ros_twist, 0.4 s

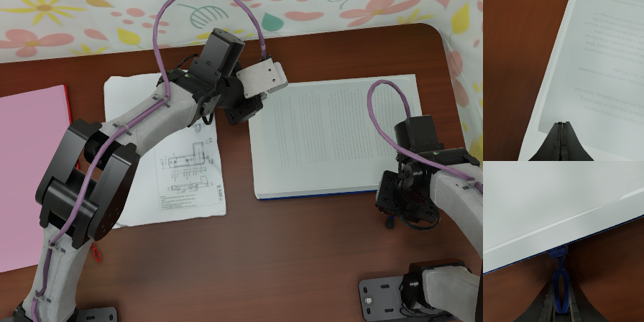R 158 -302 16, -4 2 -100, -40 -92 0, 10. L 398 -80 21, 17 -61 -78, -97 -25 -1, 0. Camera 12 -4 1018, 25 -3 -97, -10 -99 0

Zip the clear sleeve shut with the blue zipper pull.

right_twist: {linear: {x: 0.000, y: -0.091, z: 0.001}, angular: {x: -0.01, y: -0.01, z: 0.00}}
right_gripper: {position: 0.000}
left_twist: {linear: {x: -0.001, y: 0.000, z: 0.000}, angular: {x: 0.00, y: 0.00, z: 0.00}}
left_gripper: {position: 0.000}
